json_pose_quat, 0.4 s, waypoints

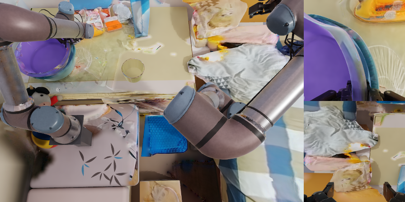R 366 -486 612, 47 -2 -88, 1 100 -1, 87. L 576 504 155, -7 33 -94, 23 -91 -34, 25. Camera -234 -23 1217, 36 -1 -93, -2 -100 1
{"right": {"position": [0.366, -0.486, 0.612], "rotation": [0.241, 0.002, 0.971, -0.008], "gripper": 0.087}, "left": {"position": [0.576, 0.504, 0.155], "rotation": [0.170, -0.978, -0.119, 0.013], "gripper": 0.025}}

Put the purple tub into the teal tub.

{"left": {"position": [0.573, 0.519, 0.155], "gripper": 0.000}}
